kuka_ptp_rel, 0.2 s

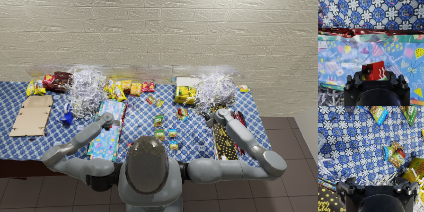R joints 24 2 -78 109 -12 10 -51, 420 -404 159, 34 17 -92, 79 49 38, 101. L joints 35 -25 24 -111 39 42 76, 441 359 82, 30 23 -93, -95 12 -28, 62. Camera -90 -27 1339, 48 -3 -88, -4 -100 1

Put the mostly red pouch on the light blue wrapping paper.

R: GRIP(101.3)
L: PTP_REL {A1 0.36, A2 -1.03, A3 0.11, A4 1.16, A5 0.51, A6 -0.06, A7 0.12}
L: GRIP(59.6)
